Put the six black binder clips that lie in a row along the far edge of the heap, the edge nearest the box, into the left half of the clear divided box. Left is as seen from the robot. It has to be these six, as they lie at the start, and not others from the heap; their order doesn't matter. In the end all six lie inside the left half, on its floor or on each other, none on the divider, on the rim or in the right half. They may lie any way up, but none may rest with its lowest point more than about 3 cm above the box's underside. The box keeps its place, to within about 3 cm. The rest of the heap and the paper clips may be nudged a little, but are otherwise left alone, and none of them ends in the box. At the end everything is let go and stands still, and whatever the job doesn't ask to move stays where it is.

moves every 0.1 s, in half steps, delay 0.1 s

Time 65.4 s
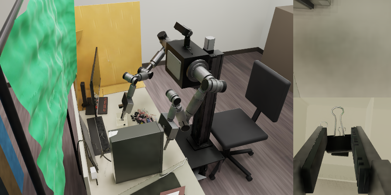C535 R456805620467594487482507598019e506751693 L523790542475596490465501594093e562777571

hold
hold
hold
hold
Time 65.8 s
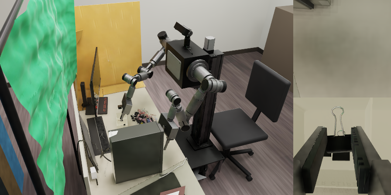C535 R455805620467594489486506599019e506749691 L523790542475596490465501594093e562777571

R500506500
R500510500
R501520499
R501528499499498501500
R500530500
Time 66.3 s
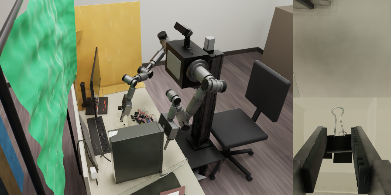C535 R455808619467594489486507599019e506749691 L523790542475596490465501594093e562777571

R501532501
R499524501
R500520500
R500512500501500499514
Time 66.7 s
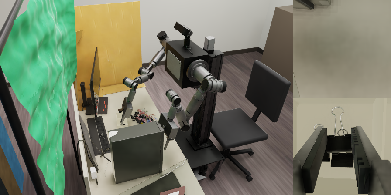C535 R455814619467593488485508599019e508751692 L523790542475596490465501594093e562777571

R500504500501500499508
hold
hold
hold
